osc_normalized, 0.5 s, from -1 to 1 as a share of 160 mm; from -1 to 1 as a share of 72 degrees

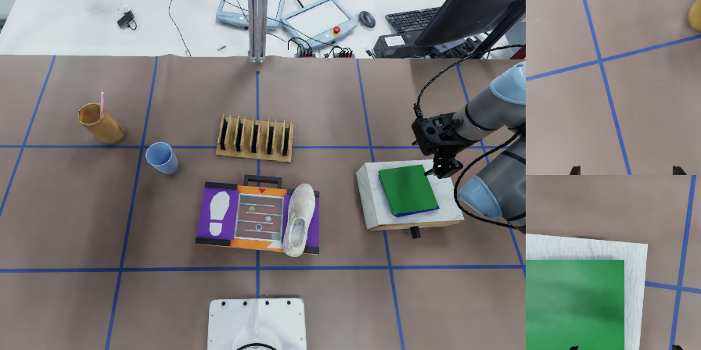R 476 -455 170, -1 0 -100, 99 13 -1, 87. L 437 797 240, 8 -4 -100, -26 -97 2, 88. Camera 191 -3 820, 35 -2 -94, -2 -100 2

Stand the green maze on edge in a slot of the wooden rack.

[-0.001, -0.006, 0.002, 0.002, 0.001, -0.001, -0.99, 0.000, 0.000, 0.000, 0.000, 0.000, 0.000, -1.00]
